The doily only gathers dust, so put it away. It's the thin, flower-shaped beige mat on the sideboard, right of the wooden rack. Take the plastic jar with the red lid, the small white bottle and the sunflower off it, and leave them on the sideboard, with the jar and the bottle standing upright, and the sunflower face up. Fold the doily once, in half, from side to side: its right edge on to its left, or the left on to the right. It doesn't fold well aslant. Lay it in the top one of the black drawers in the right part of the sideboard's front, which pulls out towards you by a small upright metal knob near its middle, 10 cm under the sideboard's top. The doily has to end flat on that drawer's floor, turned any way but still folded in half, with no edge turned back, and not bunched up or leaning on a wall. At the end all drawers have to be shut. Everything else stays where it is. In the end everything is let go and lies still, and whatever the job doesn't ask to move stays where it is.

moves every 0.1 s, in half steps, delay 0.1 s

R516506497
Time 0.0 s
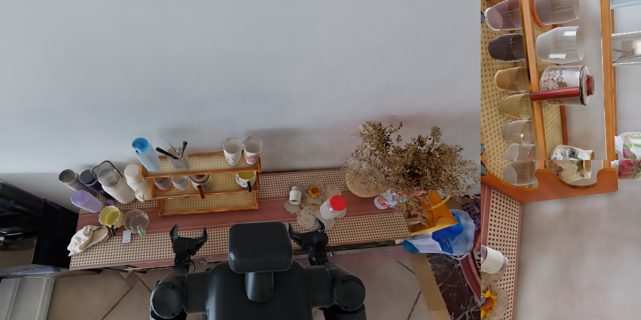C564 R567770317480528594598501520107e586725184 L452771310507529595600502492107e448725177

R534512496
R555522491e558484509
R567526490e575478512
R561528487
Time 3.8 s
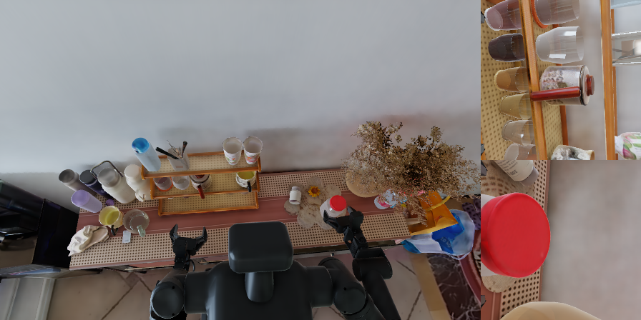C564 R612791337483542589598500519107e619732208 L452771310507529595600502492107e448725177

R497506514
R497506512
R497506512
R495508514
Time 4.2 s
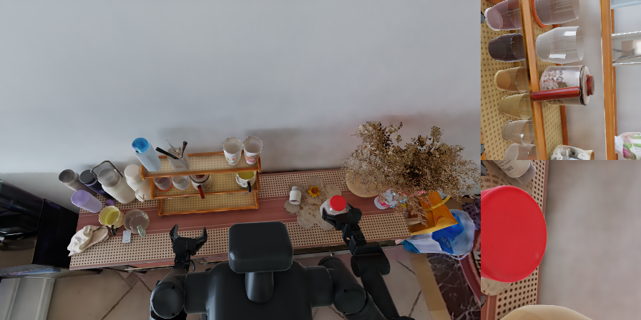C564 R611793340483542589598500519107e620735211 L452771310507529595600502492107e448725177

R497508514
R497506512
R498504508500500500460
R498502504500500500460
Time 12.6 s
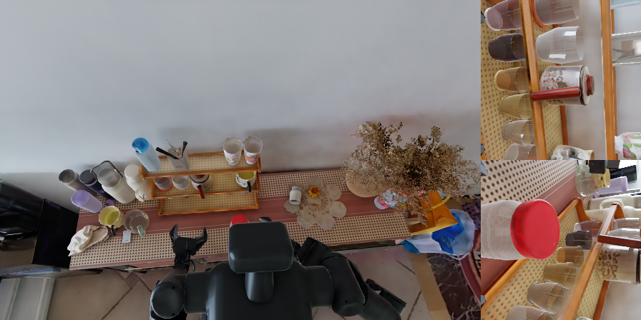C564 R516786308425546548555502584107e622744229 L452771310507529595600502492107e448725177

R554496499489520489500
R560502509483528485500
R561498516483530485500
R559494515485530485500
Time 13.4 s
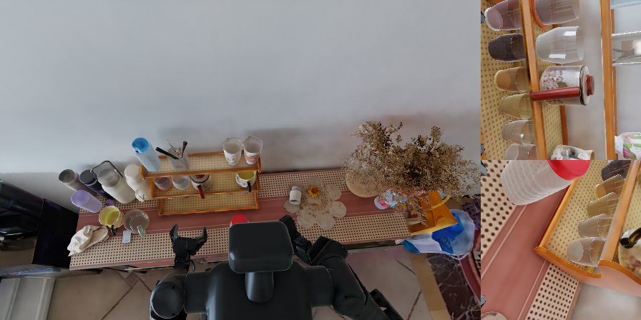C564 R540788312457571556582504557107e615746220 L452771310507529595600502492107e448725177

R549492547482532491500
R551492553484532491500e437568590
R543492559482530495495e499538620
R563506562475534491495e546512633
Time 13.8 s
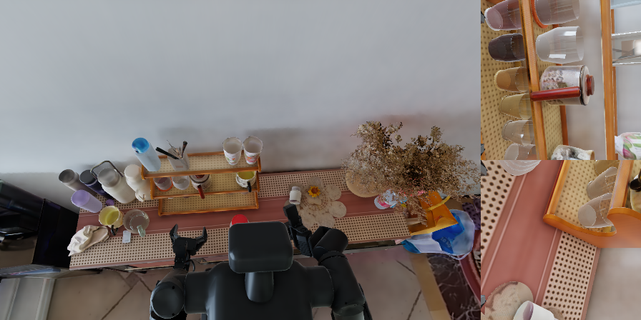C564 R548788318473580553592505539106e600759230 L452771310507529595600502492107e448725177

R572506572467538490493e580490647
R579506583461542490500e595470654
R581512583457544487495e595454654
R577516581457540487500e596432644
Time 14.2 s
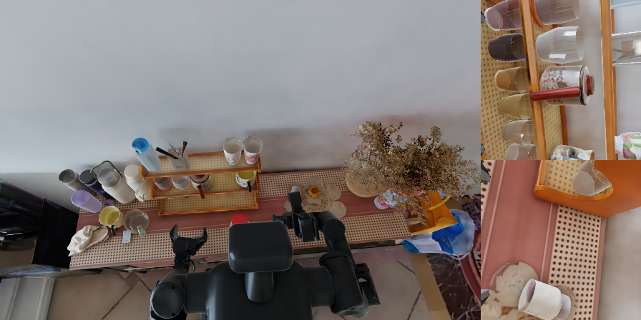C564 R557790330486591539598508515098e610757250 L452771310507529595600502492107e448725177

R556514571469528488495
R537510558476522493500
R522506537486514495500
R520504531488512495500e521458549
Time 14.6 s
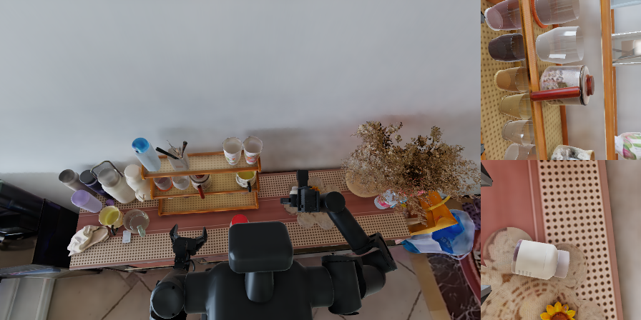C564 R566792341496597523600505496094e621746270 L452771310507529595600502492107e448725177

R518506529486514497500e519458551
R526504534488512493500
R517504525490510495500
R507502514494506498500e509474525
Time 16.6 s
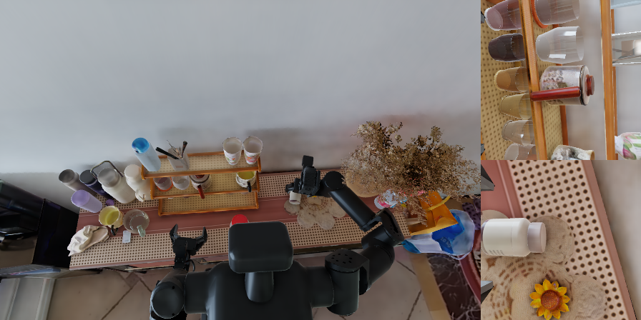C564 R572796351501600503598500481088e624732288 L452771310507529595600502492107e448725177

R500550506482500503500e478490539
R498536504488498503500e490480533
R506526504
R504526502
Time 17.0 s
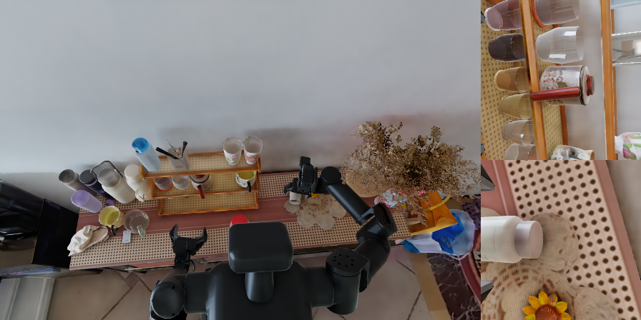C564 R572805352498600493598500481088e620732293 L452771310507529595600502492107e448725177

R500528498
R498524496e500490508
R498516496e504484508
R504510500
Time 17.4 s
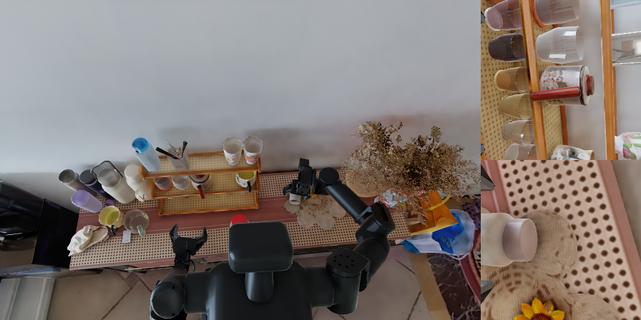C564 R572810352498600493598500482088e620731294 L452771310507529595600502492107e448725177

R502512500
R502516498
R498516498
R498514498
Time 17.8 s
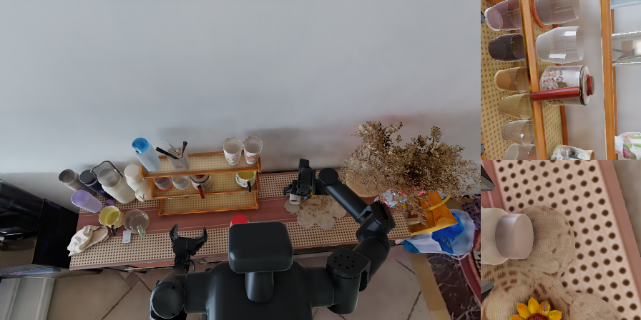C564 R572812352499600493598500481088e620730295 L452771310507529595600502492107e448725177

R498510496500500500460e502492506
R498506496500500500460e504490504
R504498500500500498466
R500498502500500500486
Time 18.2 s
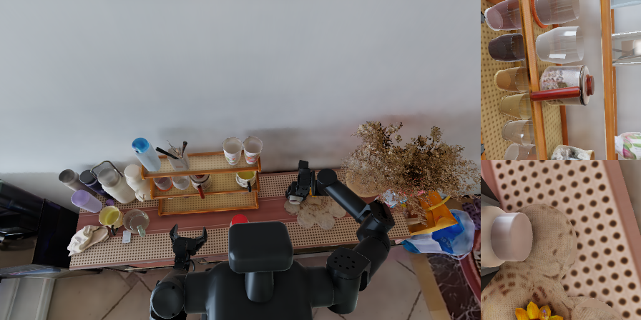C564 R572813351499600493598500481056e619730296 L452771310507529595600502492107e448725177

R500498500500500500492
R500500500500500500492
R500500500500500500492
hold
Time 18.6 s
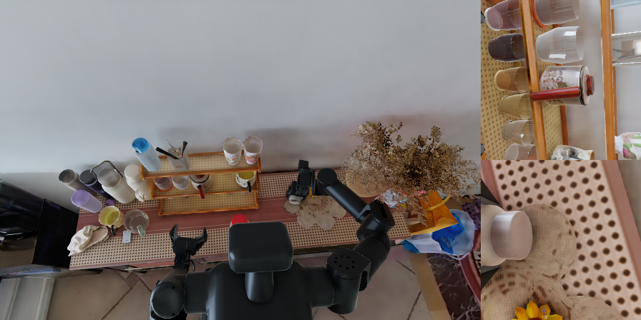C564 R572813352499600493598500481053e619730296 L452771310507529595600502492107e448725177

hold
hold
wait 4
R500482500508500498490
R500464502514500497490
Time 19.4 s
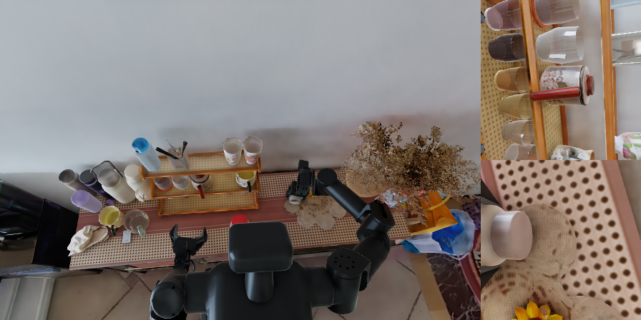C564 R572813352499600494598500481053e620729295 L452771310507529595600502492107e448725177

R494454504524496495490
R488452507534494496490
R475462509536490498490
R473476508534488498490
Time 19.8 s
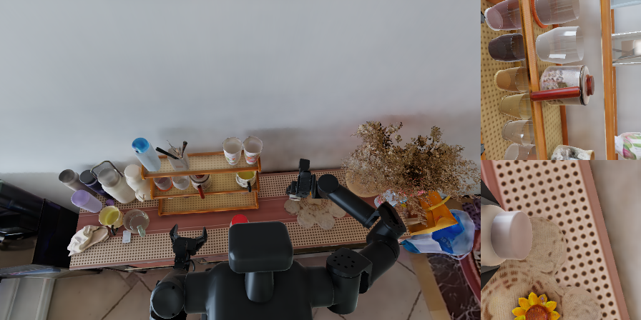C564 R570803355502598518599501485053e627727289 L452771310507529595600502492107e448725177

R469484510534486498490
R469488510534486498490
R467490510532486500490
R467494508532488500490
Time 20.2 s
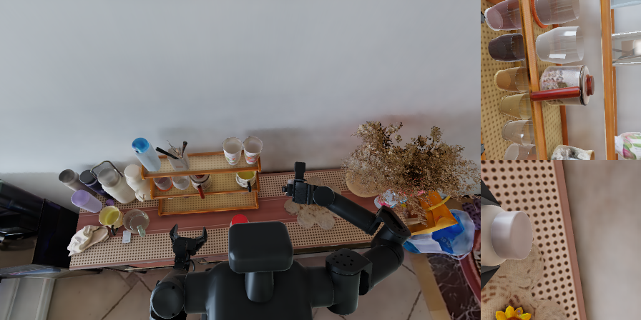C564 R564799358501591540600502493053e629727286 L452771310507529595600502492107e448725177

R469494510534488498490
R466498506532486500490
R465500508532486502490
R465500508532486502490
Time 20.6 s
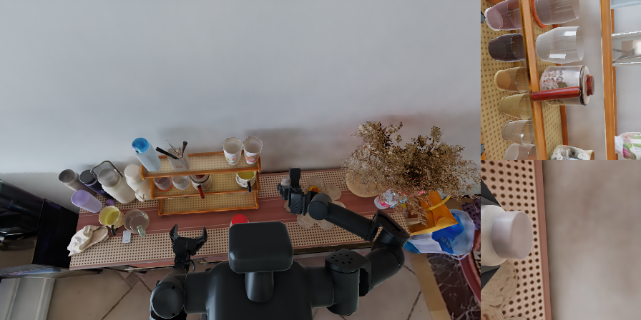C564 R558797363496575565600502504053e629730282 L452771310507529595600502492107e448725177

R464504506532486502490
R461506508532488504490
R463510508530488506490
R465512510530486506490
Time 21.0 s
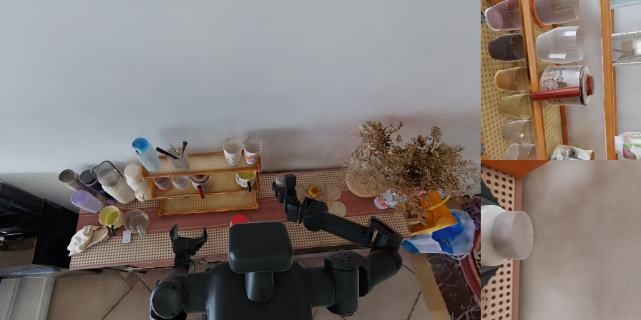C564 R550795366487556582599502515053e627735279 L452771310507529595600502492107e448725177

R467514510532486506490
R465516510532488506490e471546480
R465518510532488506490e463550482
R467518512532488506490
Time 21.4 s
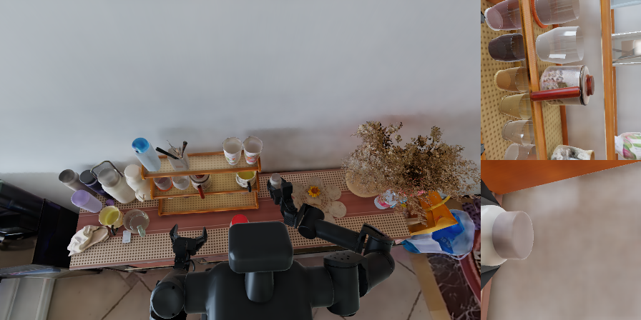C564 R543796370475533591597501526053e622743276 L452771310507529595600502492107e448725177

R479530509526492505490
R488536501518496505490
R492534500514498503490
R492528500512498503490
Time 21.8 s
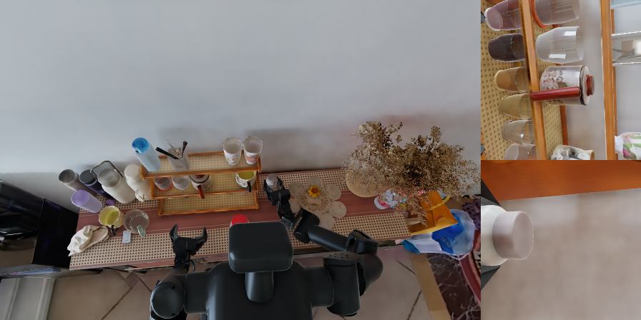C564 R540800372470518594595500530053e615750275 L452771310507529595600502492107e448725177

R494518498
R496516498
R496514500
R496516498502500500490
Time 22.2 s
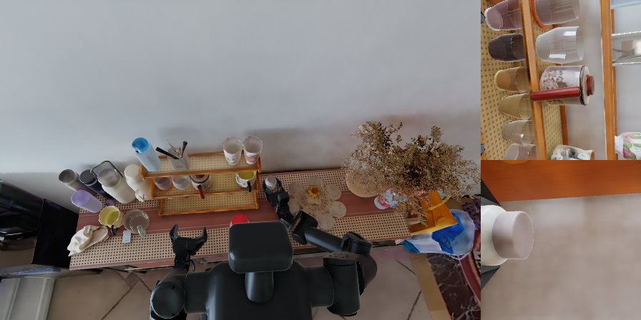C564 R539804372470514594595500531053e611753274 L452771310507529595600502492107e448725177

R498516498
R498516498
R498510498500500502530
R496504498502500502530
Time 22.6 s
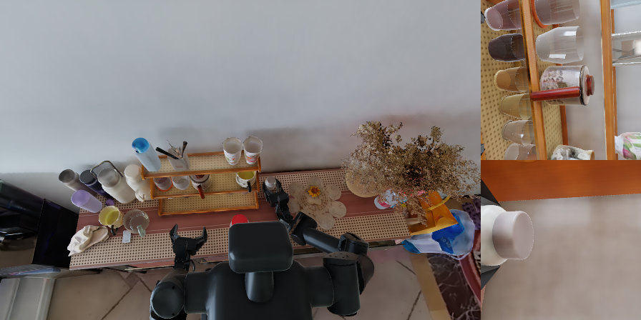C564 R539806372470513594595500531056e609754274 L452771310507529595600502492107e448725177

R498504498500500500522
R498502498500500500506
hold
hold
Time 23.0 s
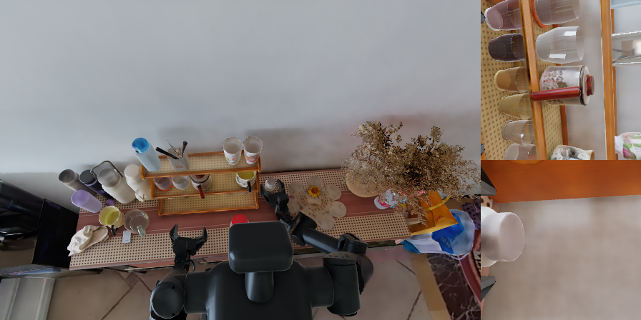C564 R539806371469512594595500531081e609754274 L452771310507529595600502492107e448725177

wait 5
R505496482
R512490465
R521486445496500498500
R528482437494500498500
R528482437494500500500
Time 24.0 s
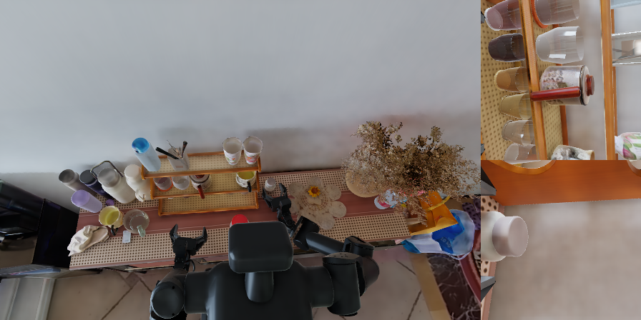C564 R543803363471513595595500530081e616750270 L452771310507529595600502492107e448725177

R545492457480502497500
R560500475464504492500
R564494494463504490500
R558486503466504492500e554434497
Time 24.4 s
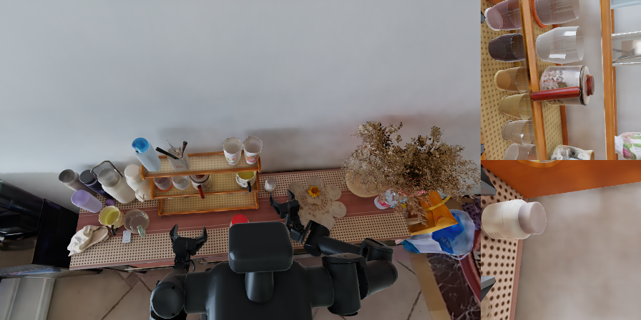C564 R552803356474532591596502527081e626742267 L452771310507529595600502492107e448725177

R558488507466504492500e544438499
R560490505464504492500
R558490507464504492500
R557486511466504492500
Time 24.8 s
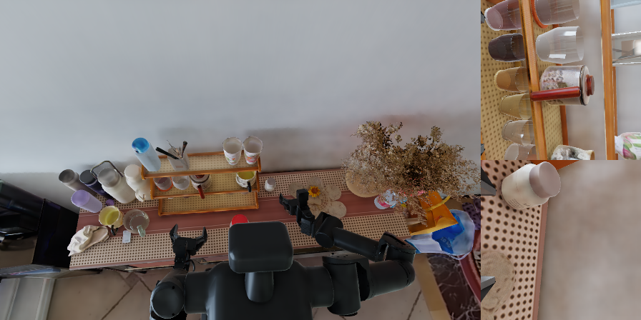C564 R564804356479557579597504523081e635729268 L452771310507529595600502492107e448725177

R555486511466504492500
R557486513466506492500
R557486513468506492500
R561488516469504490500
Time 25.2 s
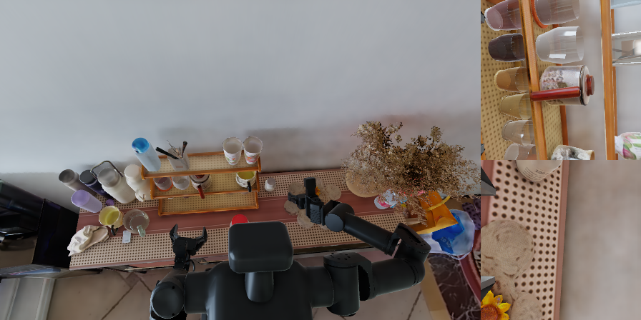C564 R575804356485578561598505518081e639720271 L452771310507529595600502492107e448725177

R563488514467504490500
R561486518468506492500
R535488516482504495500
R529490514486504497500
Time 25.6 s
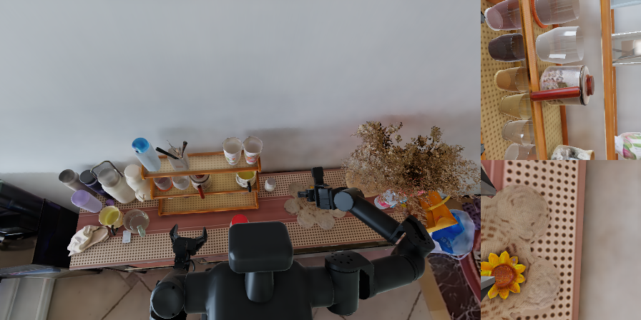C564 R588803357493591540599502514081e638717277 L452771310507529595600502492107e448725177

R530498504480504497500
R533494512482504495500e487512523
R522494509486502497500
R516496507490502499500
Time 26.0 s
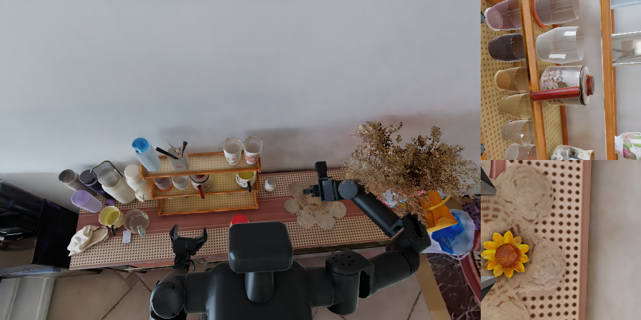C564 R594803357496596527599501512081e636718281 L452771310507529595600502492107e448725177

R516496503490502497500
R514496505492502498500
R512498505492502500500
R514498501490500499500
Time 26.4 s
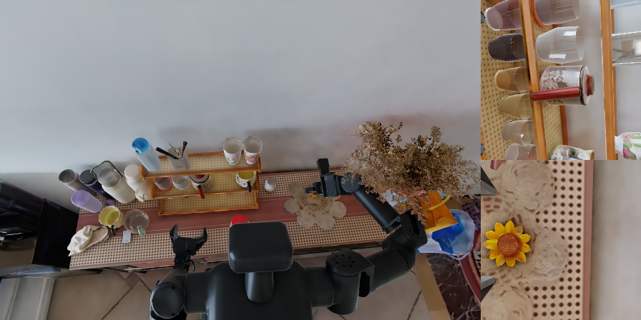C564 R597803358498598521599500510081e634718284 L452771310507529595600502492107e448725177

R514498503492500498500
R506498502
hold
hold
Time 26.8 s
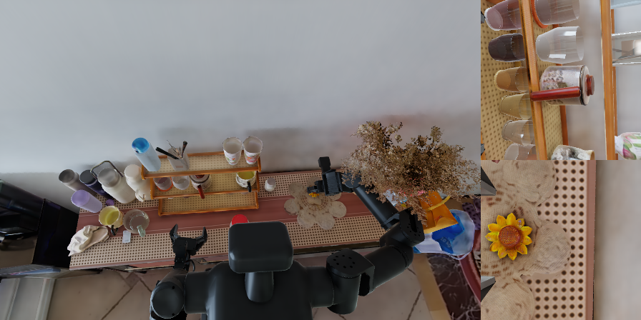C564 R599803358499598518600499510081e633719286 L452771310507529595600502492107e448725177

hold
R498514504
R496530508
R496538508
R496538506
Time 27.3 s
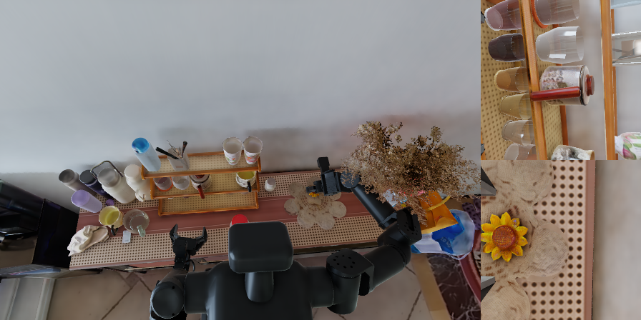C564 R598806359499598518599500510081e632720287 L452771310507529595600502492107e448725177

R498532504
R498524502
R500518502
R500516502
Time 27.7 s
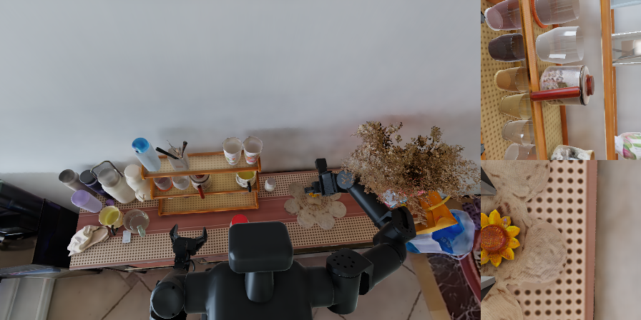C564 R598812361499598518599500510081e630723288 L452771310507529595600502492107e448725177

R500518500
R500518500
R500518500
R498512500
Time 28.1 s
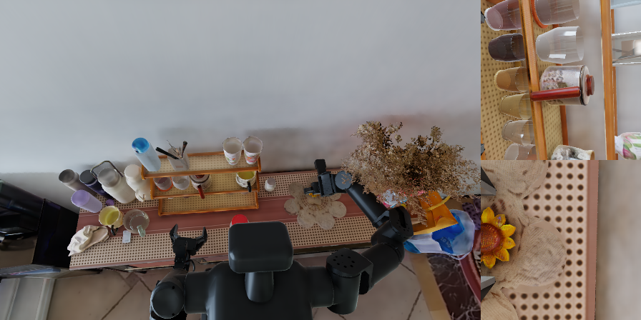C564 R598815361499598518599500510081e629724289 L452771310507529595600502492107e448725177

R500506498500500500463
R500504500500500500463
R500502500500500500473
R502502498500500500480
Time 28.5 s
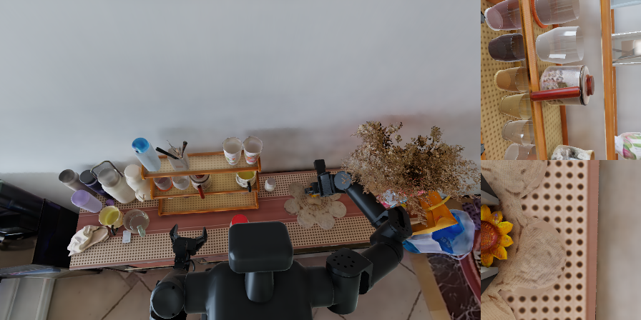C564 R597816361498598518599500510064e628724289 L452771310507529595600502492107e448725177

R502502498500500500480
R502502498498500500480
hold
hold
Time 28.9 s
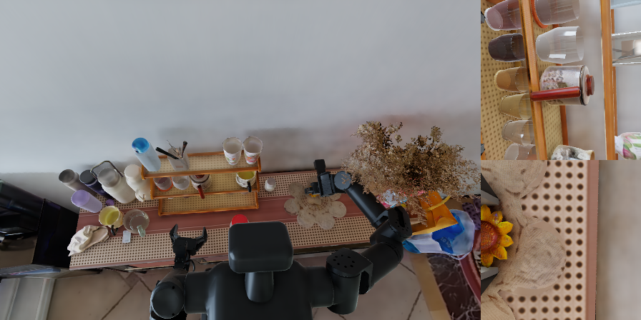C564 R597816361498598518599500510064e628724289 L452771310507529595600502492107e448725177

hold
hold
R500484498
R500466498
R515448483
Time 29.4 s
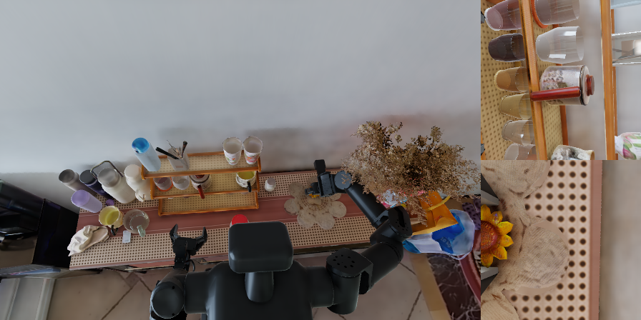C564 R598814360499599516599499510064e630723287 L452771310507529595600502492107e448725177

R532438466
R545462449
R543486444
R542496440
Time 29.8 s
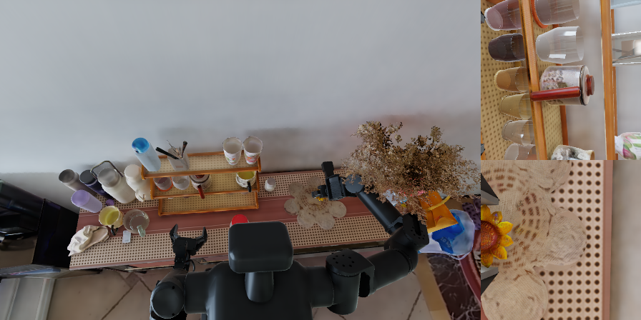C564 R604806352498599517599500510064e636717281 L452771310507529595600502492107e448725177

R526496463
R528496464
R533494456
R549496443
